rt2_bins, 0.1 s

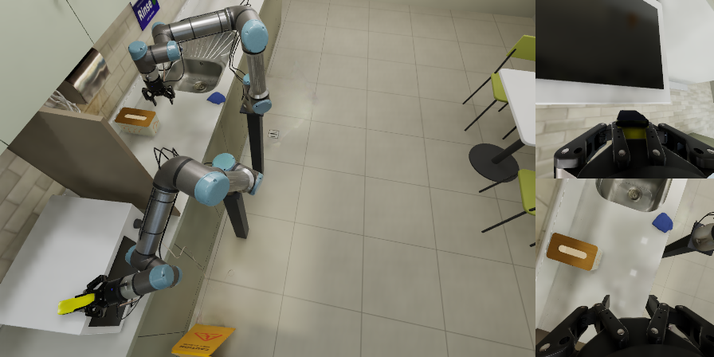R 373 73 309, -1 -1 -100, -95 -32 1, 79. L 281 1002 320, 88 45 -18, -46 89 0, 36. Camera -353 928 1293, 10 -47 -87, -98 -21 0

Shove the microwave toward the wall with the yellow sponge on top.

0 128 128 128 128 128 128 24 124 128 129 129 132 125 255
